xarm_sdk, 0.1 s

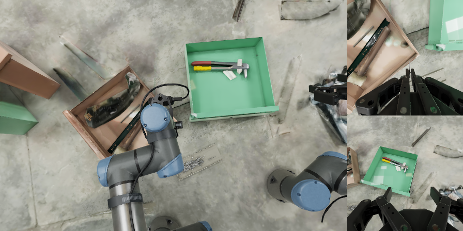R 372 -363 433, 51 0 -86, 0 -100 1, 87. L 431 113 187, -4 -7 -100, -28 -96 8, 7. Camera 360 113 1027, 13 -5 -99, -36 -93 0
right.set_servo_cartesian([372.1, -363.0, 432.9, 179.6, -30.4, 0.5])
right.set_gripper_position(845)
left.set_servo_cartesian([431.3, 113.3, 186.6, 175.6, 0.9, -16.7])
left.set_gripper_position(67)

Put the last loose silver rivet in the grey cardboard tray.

left.set_servo_cartesian([414.1, 84.6, 160.7, 175.3, 0.9, -27.6])
left.set_gripper_position(1)
